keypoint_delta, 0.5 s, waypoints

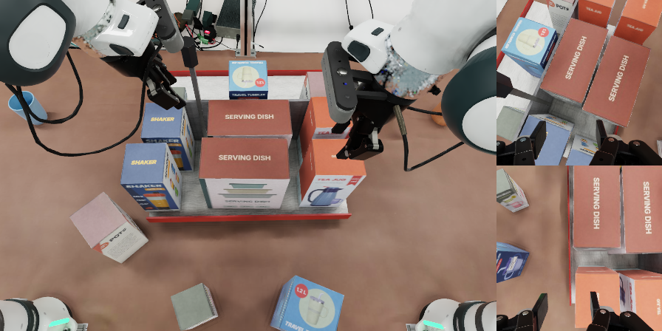R 181 497 295, -19 98 -2, -2 2 100, 52. L -138 492 403, 36 92 14, 37 0 -93, 60. Camera 926, 1 90 44, 100 -2 0

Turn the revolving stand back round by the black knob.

R585538418482497507483495498 L493476544554470580475470562
